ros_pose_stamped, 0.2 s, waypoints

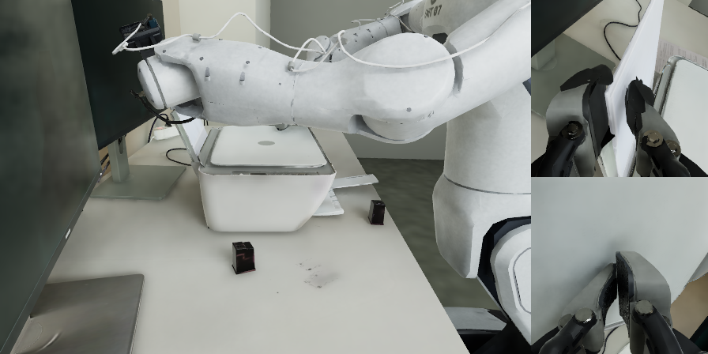R 397 -302 156, 50 38 -78, 62 47 63, 0. L 633 -65 290, 37 -91 -19, -86 -41 30, 9. Camera 384 705 393, 5 -93 -36, -100 -6 1
right_pose: {position: {x: 0.3972, y: -0.3023, z: 0.1562}, orientation: {x: 0.417, y: 0.846, z: 0.298, w: 0.149}}
right_gripper: {position: 0.0000}
left_pose: {position: {x: 0.6326, y: -0.0653, z: 0.2904}, orientation: {x: 0.698, y: -0.328, z: 0.466, w: 0.434}}
left_gripper: {position: 0.0091}

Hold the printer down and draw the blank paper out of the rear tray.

right_pose: {position: {x: 0.3945, y: -0.3032, z: 0.1526}, orientation: {x: 0.419, y: 0.847, z: 0.293, w: 0.145}}
left_pose: {position: {x: 0.6339, y: -0.0631, z: 0.2901}, orientation: {x: 0.699, y: -0.325, z: 0.467, w: 0.432}}
left_gripper: {position: 0.0000}
